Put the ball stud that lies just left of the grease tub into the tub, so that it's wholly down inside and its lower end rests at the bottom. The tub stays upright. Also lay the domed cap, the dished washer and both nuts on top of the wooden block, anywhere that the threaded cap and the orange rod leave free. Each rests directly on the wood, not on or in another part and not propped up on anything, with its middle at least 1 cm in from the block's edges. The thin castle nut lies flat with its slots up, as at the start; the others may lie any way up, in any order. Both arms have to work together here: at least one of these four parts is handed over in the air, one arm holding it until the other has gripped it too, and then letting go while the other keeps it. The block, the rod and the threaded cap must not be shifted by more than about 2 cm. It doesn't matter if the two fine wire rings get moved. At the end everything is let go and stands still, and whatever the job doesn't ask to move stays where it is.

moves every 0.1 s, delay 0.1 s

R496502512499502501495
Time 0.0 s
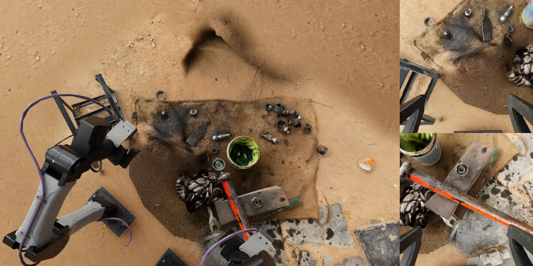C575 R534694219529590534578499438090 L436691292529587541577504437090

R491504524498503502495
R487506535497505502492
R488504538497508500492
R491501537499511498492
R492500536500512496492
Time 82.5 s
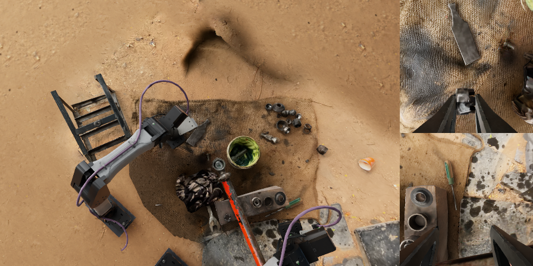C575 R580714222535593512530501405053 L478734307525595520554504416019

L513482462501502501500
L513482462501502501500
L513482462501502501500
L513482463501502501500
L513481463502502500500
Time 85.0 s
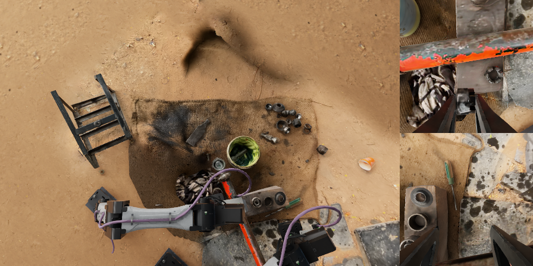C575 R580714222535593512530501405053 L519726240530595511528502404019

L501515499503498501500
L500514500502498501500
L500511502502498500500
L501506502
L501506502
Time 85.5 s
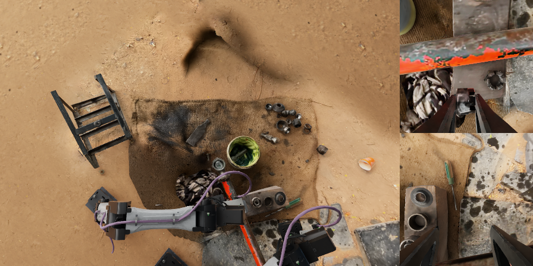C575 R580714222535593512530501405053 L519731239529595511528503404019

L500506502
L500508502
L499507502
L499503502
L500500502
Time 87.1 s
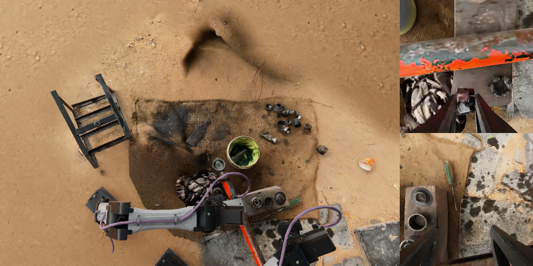C575 R580714222535593512530501405053 L520734240530595514529505405019

L499506499
L500509499
L502507499
L505506499
L506506499
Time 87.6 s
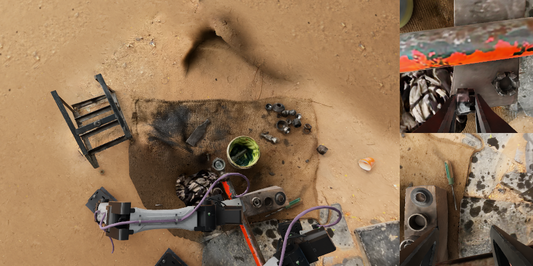C575 R580714222535593512530501405053 L518737240527595514529505405019

L506504499
L506502499
L506499500
L505499500500500498514
L505499500500500498511
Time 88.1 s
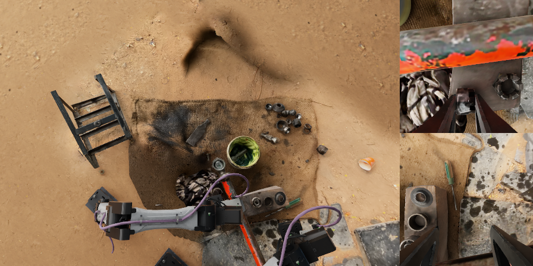C575 R580714222535593512530501405053 L518739239527595514529505405022

L504499500500500498505
L504499500
L503500500
L501500500
hold
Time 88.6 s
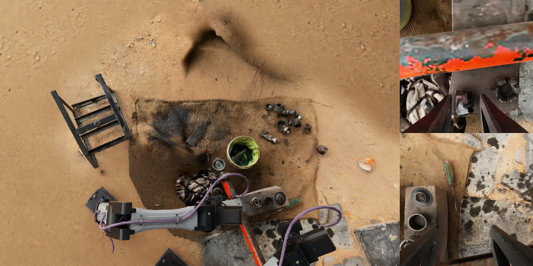C575 R580714222535593512530501405053 L519738240529595514529505405030

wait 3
L497493499
L494485498
L490471497
L486457496
L484441495
L481431495
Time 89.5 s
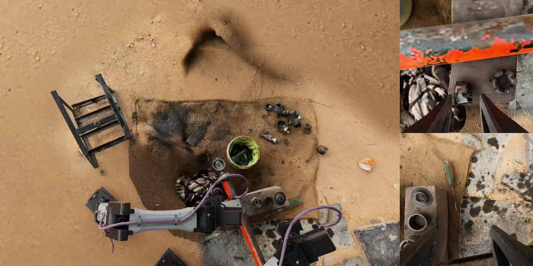C575 R580714222535593512530501405053 L517733238527595513529505404030

L480435496
L478445497
L480467498
L484482499
L488490500
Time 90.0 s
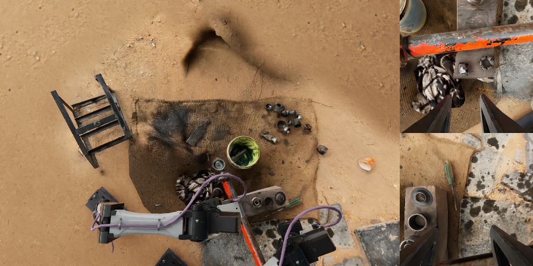C575 R580714222535593512530501405053 L514716237530594514529504404030

L492490500
L495489500
L496488500
L497488500
L499489500
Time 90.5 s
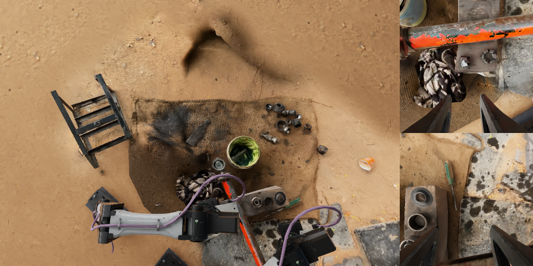C575 R580714222535593512530501405053 L512715237527595514529505405030

L499492500
L500497500
hold
L501503500
L501502500
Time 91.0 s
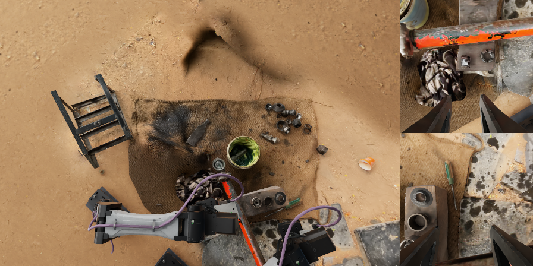C575 R580714222535593512530501405053 L511713237529595514529505405030

L501502500
L501502500
L501502500
L501502500
L501502500
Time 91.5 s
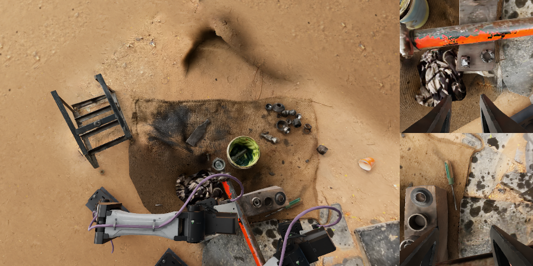C575 R580714222535593512530501405053 L511713237529595514529505405030

L501502500
L501502500
L501502500
L501502500
L501502500
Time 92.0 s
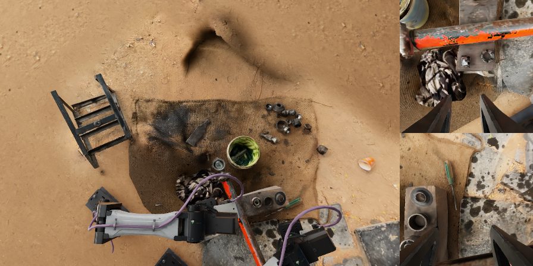C575 R580714222535593512530501405053 L511713237529595514529505405030

L501502500
done
